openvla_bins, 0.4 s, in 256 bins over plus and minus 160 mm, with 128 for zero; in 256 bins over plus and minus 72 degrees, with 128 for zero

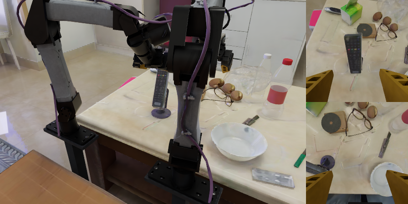R 196 -122 780, 22 60 77, 88 21 -42, 90. L 12 -127 809, 33 28 90, 92 14 -38, 77. Camera 527, 0 -86 -51

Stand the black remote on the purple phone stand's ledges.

128 128 128 128 128 128 249 135 134 130 126 130 127 215
